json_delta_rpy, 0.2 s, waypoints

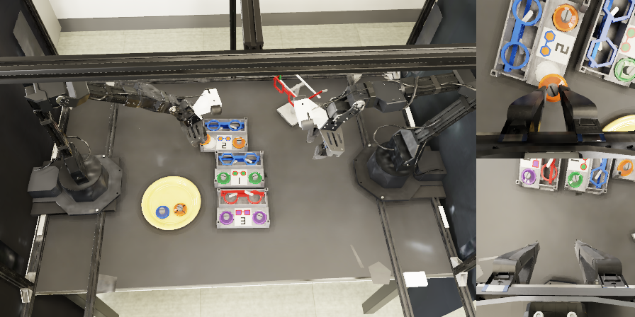R -31 -192 228, -5 35 -94, 99 10 -1, 51. L 127 107 74, 10 -38 -92, -97 -26 0, 16. Camera -628 38 1175, 52 -3 -86, -5 -100 0

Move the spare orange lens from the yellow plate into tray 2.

{"right": {"position": {"x": 0.0, "y": -0.2, "z": 0.0}, "rotation": {"roll": -0.1, "pitch": -0.1, "yaw": 0.0}, "grip": 0.81}, "left": {"position": {"x": 7.3, "y": -9.4, "z": -1.1}, "rotation": {"roll": -1.5, "pitch": -0.4, "yaw": 1.5}, "grip": 0.00}}
